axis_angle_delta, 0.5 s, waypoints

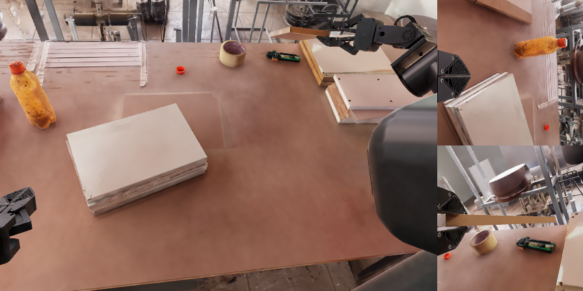R 663 -484 220, 84 29 -47, -54 27 -80, 16. L 431 339 191, 74 -27 -61, -35 -94 0, 0. Camera 76 189 728, 50 -33 -80, -42 -90 11

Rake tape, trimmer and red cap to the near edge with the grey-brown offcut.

right position: -0.4 0.0 -4.7; rotation: 0.11 -0.31 -0.94 0.1; gripper: 0.0
left position: 0.0 0.0 0.0
